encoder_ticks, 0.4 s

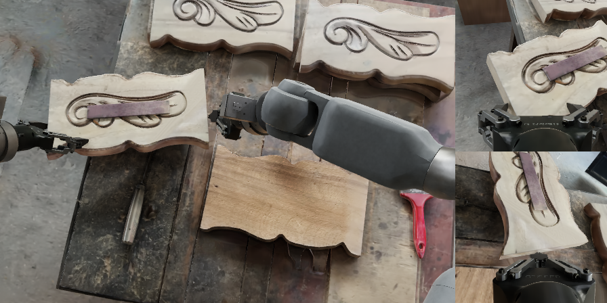R joints 20 68 -81 89 53 -29 -19, 512 101 70, 21 52 -82, 97 2 26, 0. L joints 22 5 45 -105 -93 32 9, 428 387 64, 44 -34 -83, -25 -94 25, 102. Camera 88 -11 1183, 30 5 -95, 17 -98 0
2277,2821,1128,3056,2652,1716,1834,0,2296,2101,2558,856,990,2413,2149,102

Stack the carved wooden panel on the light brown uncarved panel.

2309,2711,1117,3193,2665,1727,1865,0,2284,2090,2546,747,945,2418,2078,102
